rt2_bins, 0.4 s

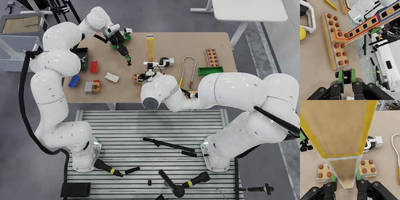R 379 3 159, 82 1 -57, 2 -100 0, 32. L 513 144 124, -68 -55 -49, -66 15 74, 14. Camera -192 -1 1043, 41 1 -91, 0 -100 -1

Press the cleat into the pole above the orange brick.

0 128 128 128 128 128 128 255 113 92 138 137 177 135 255
